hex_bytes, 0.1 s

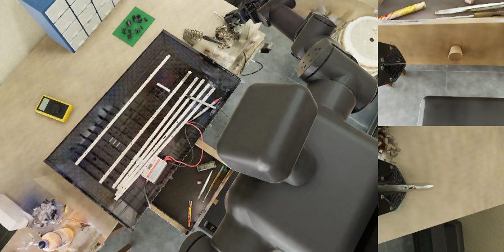R 179 1152 809, -44 81 38, 67 1 74, 10. L 77 1264 -114, -48 82 32, 68 58 -46, 0. Camera 1173, 0 97 24, 100 0 0

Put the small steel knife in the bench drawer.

8528047717FE809805FFF800800800800800800FFF
